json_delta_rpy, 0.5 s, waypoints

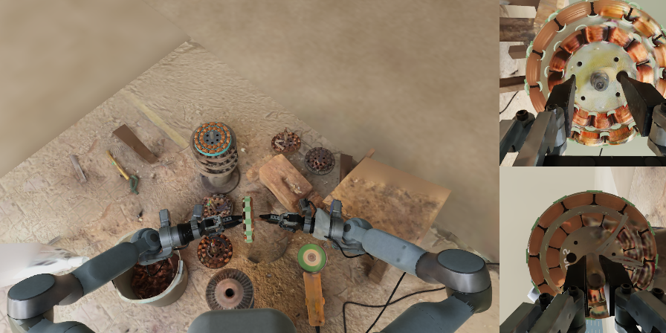R 450 -59 391, 21 98 -1, 0 -1 -100, 13. L 446 14 389, 22 -98 0, 0 0 100, 40. Camera 38 -19 1558, 45 -1 -89, -4 -100 -1

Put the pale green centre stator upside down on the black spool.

{"right": {"position": {"x": 0.1, "y": -0.3, "z": 0.0}, "rotation": {"roll": 0.0, "pitch": 0.1, "yaw": 0.0}, "grip": 0.00}, "left": {"position": {"x": 0.7, "y": -0.1, "z": 1.2}, "rotation": {"roll": -0.1, "pitch": -0.1, "yaw": 0.0}, "grip": 0.00}}
